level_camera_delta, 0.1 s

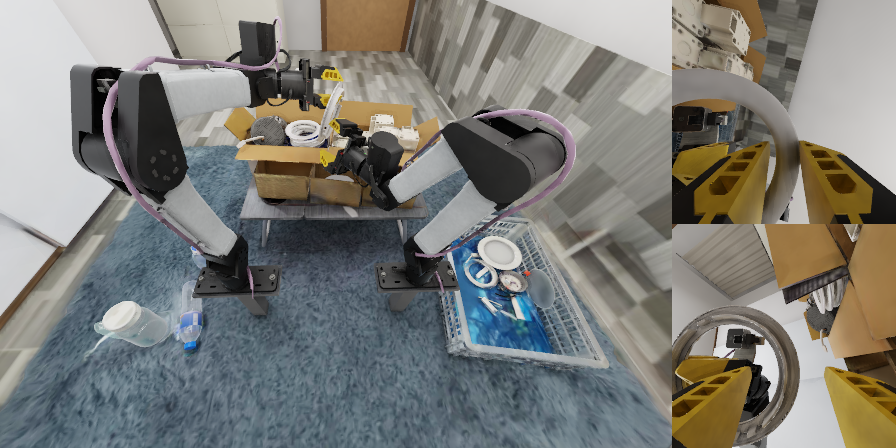R -14 338 550, -68 -10 72, -32 93 -17, 74. L 7 224 583, 96 14 25, 6 -96 28, 28. Camera 799, 1 79 61, 100 -2 0

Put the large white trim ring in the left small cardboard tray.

R501504501498500501487 L500500500500500500493
